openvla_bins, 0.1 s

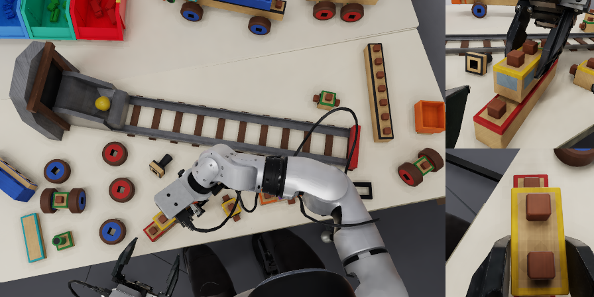R -97 125 755, -54 61 58, -64 -74 19, 31. L -126 192 719, 35 -90 26, 93 33 -14, 82. Camera 822, 0 -23 -97

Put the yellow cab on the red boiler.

129 128 131 128 130 128 0 128 128 128 128 128 128 255
